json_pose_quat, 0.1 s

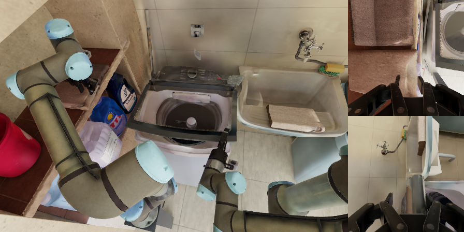R 394 -59 208, 96 -20 -18, -18 0 -98, 71. L 386 572 463, 0 25 -97, -1 -97 -25, 41. Camera -52 -3 1047, 51 22 -83, 21 -97 -13
{"right": {"position": [0.394, -0.059, 0.208], "rotation": [0.393, -0.495, 0.586, -0.507], "gripper": 0.071}, "left": {"position": [0.386, 0.572, 0.463], "rotation": [0.126, -0.992, 0.004, 0.000], "gripper": 0.041}}

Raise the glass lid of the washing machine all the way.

{"right": {"position": [0.399, -0.058, 0.224], "rotation": [0.389, -0.503, 0.592, -0.495], "gripper": 0.070}, "left": {"rotation": [0.126, -0.992, 0.004, 0.001], "gripper": 0.042}}
